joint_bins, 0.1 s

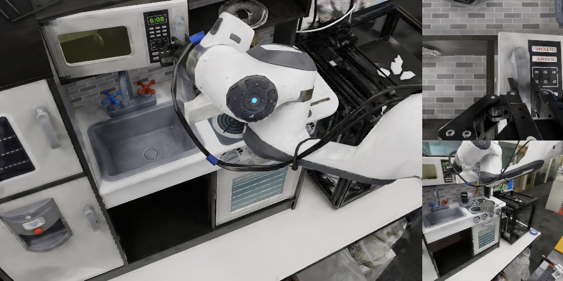R joints 15 4 7 -101 -65 155 71, 720 267 804, 91 -2 -41, 2 100 0, 17. Camera 58 501 1399, 55 -25 -80, -41 -91 0

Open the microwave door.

131 125 131 126 125 118 135 0
